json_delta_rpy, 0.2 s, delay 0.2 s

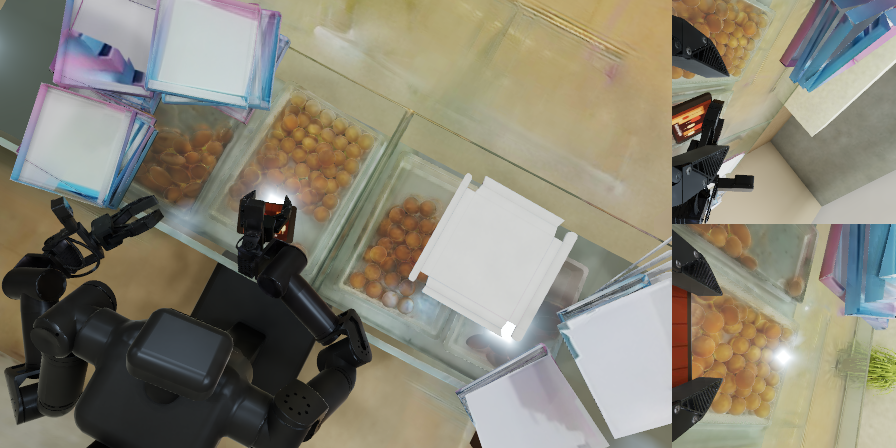R 403 77 7, 68 22 -70, 31 -95 0, 86. L 240 292 153, 83 -53 -19, -24 -64 73, 73. Camera 363 -149 1325, 4 2 -100, 47 -88 0

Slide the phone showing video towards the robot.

{"right": {"position": {"x": -6.0, "y": -1.4, "z": -0.2}, "rotation": {"roll": 0.3, "pitch": 0.3, "yaw": 0.3}}, "left": {"position": {"x": -5.7, "y": -8.0, "z": -2.6}, "rotation": {"roll": -2.5, "pitch": 0.6, "yaw": 0.2}, "grip": 0.66}}
